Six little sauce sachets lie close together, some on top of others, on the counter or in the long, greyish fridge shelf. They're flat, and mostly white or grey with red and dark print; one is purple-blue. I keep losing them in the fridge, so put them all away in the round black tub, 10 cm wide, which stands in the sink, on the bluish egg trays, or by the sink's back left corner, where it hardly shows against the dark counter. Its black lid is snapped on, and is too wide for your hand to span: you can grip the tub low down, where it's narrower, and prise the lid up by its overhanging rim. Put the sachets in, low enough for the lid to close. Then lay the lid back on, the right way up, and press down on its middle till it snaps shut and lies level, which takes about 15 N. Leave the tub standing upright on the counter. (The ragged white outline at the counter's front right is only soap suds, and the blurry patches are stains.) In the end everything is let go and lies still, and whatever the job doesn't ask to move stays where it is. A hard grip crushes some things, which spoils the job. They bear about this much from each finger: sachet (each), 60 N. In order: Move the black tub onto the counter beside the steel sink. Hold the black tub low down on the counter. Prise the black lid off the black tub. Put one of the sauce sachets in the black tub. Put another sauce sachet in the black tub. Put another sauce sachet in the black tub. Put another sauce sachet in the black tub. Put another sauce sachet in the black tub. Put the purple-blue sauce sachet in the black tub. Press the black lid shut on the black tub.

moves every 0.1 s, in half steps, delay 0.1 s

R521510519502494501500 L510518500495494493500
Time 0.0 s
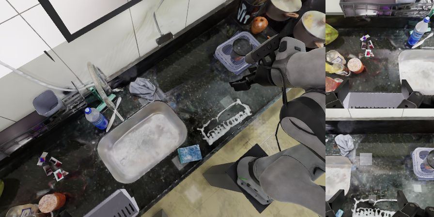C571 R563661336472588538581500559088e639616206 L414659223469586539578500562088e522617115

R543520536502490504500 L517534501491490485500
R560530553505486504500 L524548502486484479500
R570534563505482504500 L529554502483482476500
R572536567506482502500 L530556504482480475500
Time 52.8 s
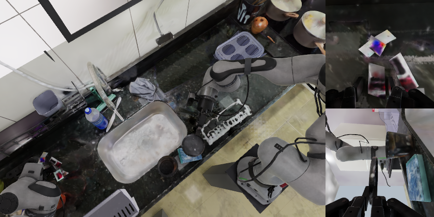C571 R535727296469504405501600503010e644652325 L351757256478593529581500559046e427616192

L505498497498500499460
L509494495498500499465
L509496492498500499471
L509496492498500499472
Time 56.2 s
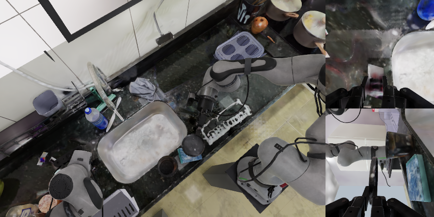C571 R535727296469504405501600503010e644652325 L411740262487597520582500557027e465593186

L581468482494494498490
L585466483495496496490
L589466484495496496490
L602466484494496498490
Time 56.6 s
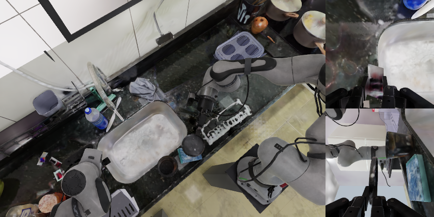C571 R535727296469504405501600503010e644652325 L423738262489598516582499557027e469592182

L584468485496496499490
L584468485496496499490
L585468483496494499490
L595468484494494498490
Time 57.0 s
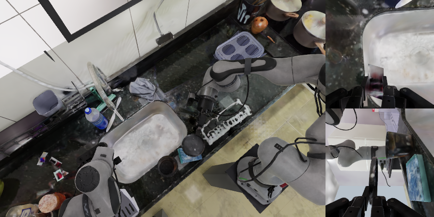C571 R535727296469504405501600503010e644652325 L435737262492599514582499557027e473590179

L579470484496494499490
L582468484496494499490
L585468483496494499490
L596468485496494499490
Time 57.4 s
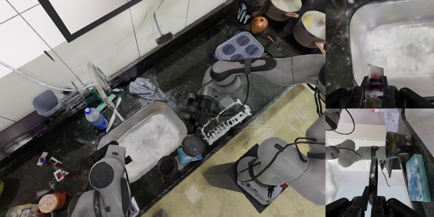C571 R535727296469504405501600503010e644652325 L447735262493599511582499557027e477589175

L578470485496494499490
L581470485496494499490
L582472484496492499490
L592470484496492499490
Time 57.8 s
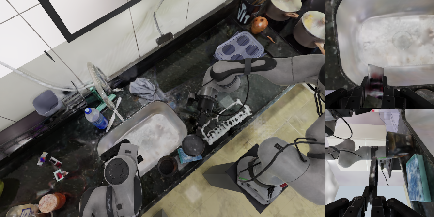C571 R535727296469504405501600503010e644652325 L460733262495600508583500556027e480589173

L575472486497494500490
L577472487496494499490
L578470488497492498490
L590470490497492498490
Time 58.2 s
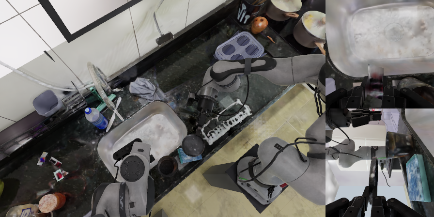C571 R535727296469504405501600503010e644652325 L472732261496600506583500556027e483589171

L572470493496494499490
L575468496496494499490
L575468496496494499490
L577470497496492499490
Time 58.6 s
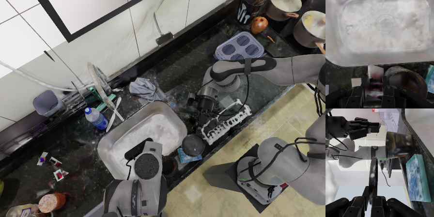C571 R535727296469504405501600503010e644652325 L484731261499600503583499556027e485589169

L571472498496494499490
L548474497497494500490
L538484497499492502490
L528494497499492502490
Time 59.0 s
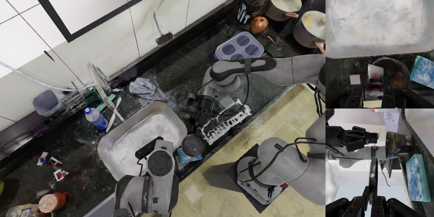C571 R535727296469504405501600503010e644652325 L494729261500600501583499556027e486589169

L528500497497492500490
L528502497497494500490
L526504500497494500490
L526504503500494500490
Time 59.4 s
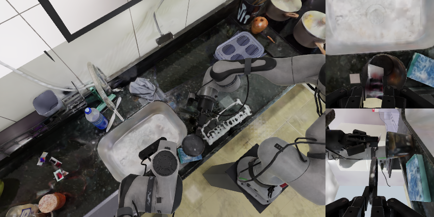C571 R535727296469504405501600503010e644652325 L497730260500600500583500556027e487589170

L525502504500494500490
L523502506500492500490
L522500507502492501490
L517498508502494501490
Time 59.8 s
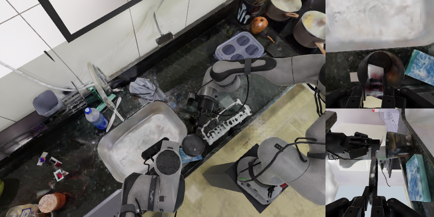C571 R535727296469504405501600503010e644652325 L499732260500600499582500557027e487589171

L512496507502494501490
L508494509503494500490
L507492508504494501490
L507492508504494501490
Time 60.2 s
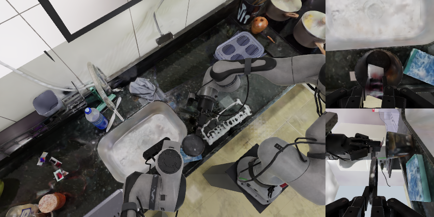C571 R535727296469504405501600503010e644652325 L500733260501600498582501557027e487589172

L507492508504494501490
L505492507
L502494504
L498494503
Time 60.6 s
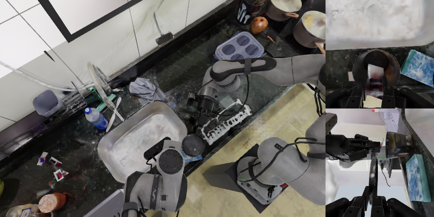C571 R535727296469504405501600503010e644652325 L501732260501600499581500558027e487589172

L494496501
L493496499
L494498498
L496498499
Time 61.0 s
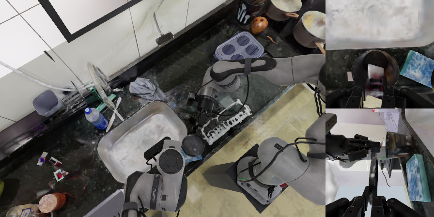C571 R535727296469504405501600503010e644652325 L501732261501600500581499559027e487589172

L497498498
L497498498
L497498498
L497500498
L498500496
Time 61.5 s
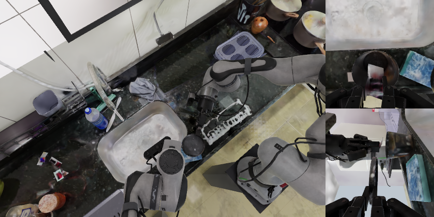C571 R535727296469504405501600503010e644652325 L501731261501600500581499559027e487589172

L498502496
L498502496
L498502496
L498500496
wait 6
L500520500
L499540502
L499558504
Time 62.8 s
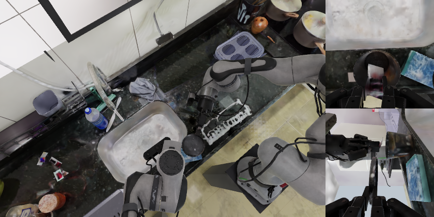C571 R535727296469504405501600503010e644652325 L501732260500600500581500559027e487589172

L501572508
L501580511
L500584513
L502572514
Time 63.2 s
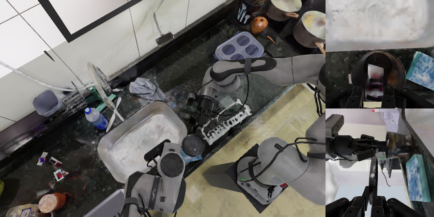C571 R535727296469504405501600503010e644652325 L500739260499600501581501558027e486590178

L503560512
L504540514
L505524517
L505514517500500497514
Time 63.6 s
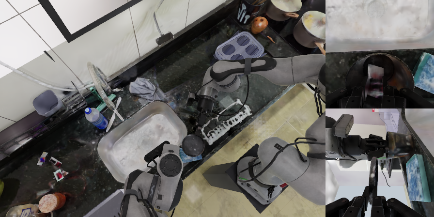C571 R535727296469504405501600503010e644652325 L500746259499600500581501559027e484592186

L505510519500500497509
L505510519500500497509
L503510518
L503512515
